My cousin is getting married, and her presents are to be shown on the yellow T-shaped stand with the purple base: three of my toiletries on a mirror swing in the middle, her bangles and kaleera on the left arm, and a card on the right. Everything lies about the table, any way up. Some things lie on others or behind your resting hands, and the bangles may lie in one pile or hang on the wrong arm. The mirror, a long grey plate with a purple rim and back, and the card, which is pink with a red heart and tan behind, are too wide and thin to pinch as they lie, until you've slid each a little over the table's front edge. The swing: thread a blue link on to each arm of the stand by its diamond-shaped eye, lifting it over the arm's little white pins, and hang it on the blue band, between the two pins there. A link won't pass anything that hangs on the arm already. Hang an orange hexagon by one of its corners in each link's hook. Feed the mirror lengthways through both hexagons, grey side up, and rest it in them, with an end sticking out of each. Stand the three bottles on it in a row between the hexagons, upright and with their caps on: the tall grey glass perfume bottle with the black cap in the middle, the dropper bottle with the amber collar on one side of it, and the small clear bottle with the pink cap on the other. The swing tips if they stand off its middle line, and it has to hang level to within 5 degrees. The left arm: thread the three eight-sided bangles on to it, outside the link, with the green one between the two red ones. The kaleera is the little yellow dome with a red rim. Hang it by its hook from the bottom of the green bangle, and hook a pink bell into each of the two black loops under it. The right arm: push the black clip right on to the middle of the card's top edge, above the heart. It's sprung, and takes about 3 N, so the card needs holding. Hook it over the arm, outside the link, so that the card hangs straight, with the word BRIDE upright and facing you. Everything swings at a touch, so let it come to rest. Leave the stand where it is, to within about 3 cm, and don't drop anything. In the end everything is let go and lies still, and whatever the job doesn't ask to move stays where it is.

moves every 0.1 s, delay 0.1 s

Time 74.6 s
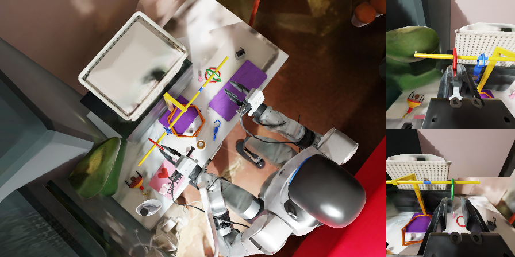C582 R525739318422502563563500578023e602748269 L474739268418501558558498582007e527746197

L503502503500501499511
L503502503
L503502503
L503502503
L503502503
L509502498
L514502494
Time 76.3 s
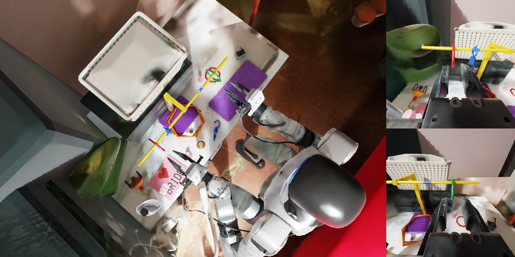C582 R525739318422502563563500578023e602748269 L482740263418501558558498582019e532745191

L504501502
L504502502
L503502502
L503502502
L503502502
L503502502
L503502502
L503502502
L503502502
L503501501
L502501501
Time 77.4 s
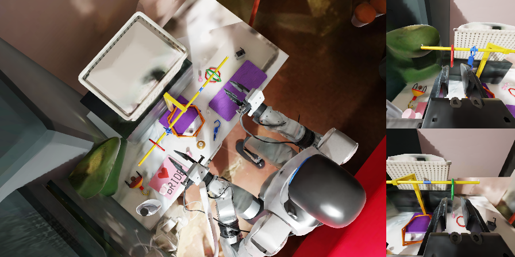C582 R525739318422502563563500578023e601748269 L483740263419501558558497581019e532745191

hold
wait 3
R494501503500502500500
R489502506500504500500
R486504509500504499500
R488506510500503498500
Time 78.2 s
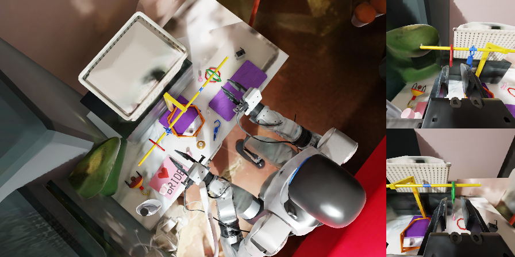C582 R523738319424501565565500576023e599748270 L483740263419501559559497581019e532746191

R489505510
R491505510
R494504508
R498503504499500499477
R499502502499500499477
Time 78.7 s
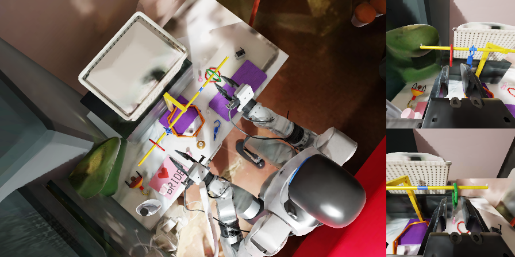C582 R518739322425502566566499575017e594749272 L483740263419501559559497581019e532746191

R500501501499500500490
R500501501500500500495
R500501500500500500495
R500501500500500500495
R500493500
R500485500
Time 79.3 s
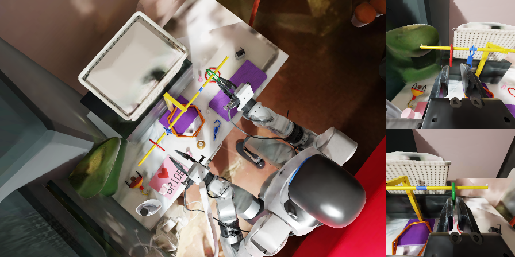C582 R518739322425502566566499575006e593749273 L483740263419501559558497581019e532746191

R500487500
R500494501
hold
hold
hold
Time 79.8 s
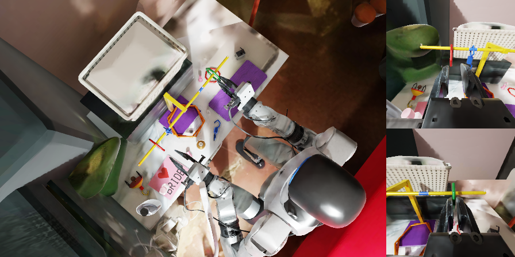C582 R518736322425502566566498575006e593748274 L483740263419501559558497581019e532745190

R508498511499498500495 L505501501497507501505
R516498521 L511502503493514502505
R522497527500497501495 L515501504492518502500
R523499529499497501495 L515500505492519501500
R523498529500497501495 L515501505492519501500
R523500529 L515501505492520502500
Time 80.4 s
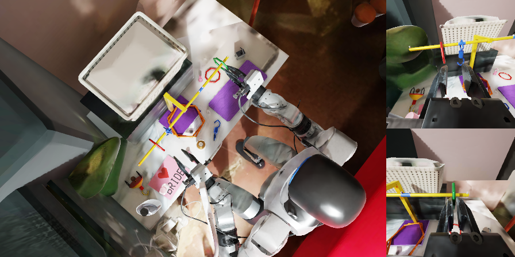C582 R525734331422502563563499578006e597747278 L488742264433507574574509566024e529740184

R524500521 L515501505493520502500
R525500514 L515500504493519502500
R527500499 L514500504494519502500
R528497488501499500495 L514501503494519502500
R521496480503493498495 L513500503495520502500
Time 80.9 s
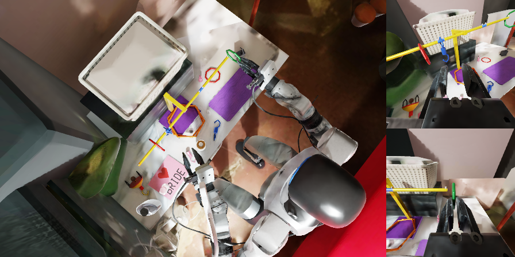C582 R535736337422504562562500578006e604746278 L496743267459515590590520538024e525732179

R513495477504487495495 L513501503494519503500
R508497475505483492495 L512500503495519503500
R507499475505482491495 L513500503496520503500
R506501475505482490495 L512500502496520503500
R506501475505481490495 L512501502496520504500e488490504
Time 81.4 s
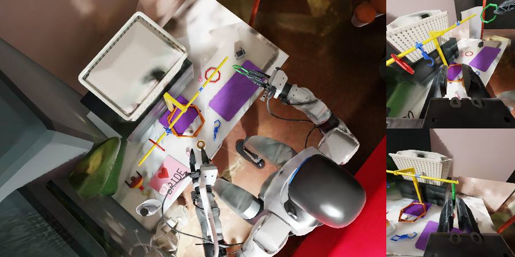C582 R540736326411510544543490590006e616741276 L503744268488522597596526506024e521726178

R504502474505481491495 L512501502497520504500
R503503473505481491495 L513502502497520503500
R500505474505481492495 L513502502498520502500
R498506474505481492495 L512502501498520503500
R495509474505481492495 L511502501498520503500
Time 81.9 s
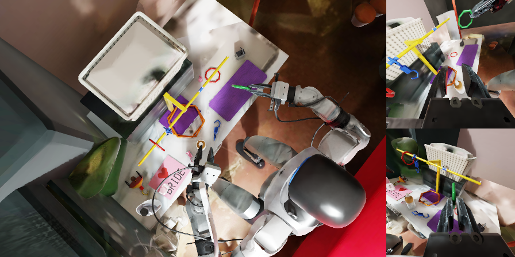C582 R540737313403520516512479597006e622736279 L510745270519527595592529474024e516725182

R493512474505482492495 L512502501498520503500
R490513474504482493495 L512502502499520503500
R488514475504482494495 L512502501499520502500
R488514476504481494495 L505501500499512501500
R488514476504481494495 L499500499499505501500
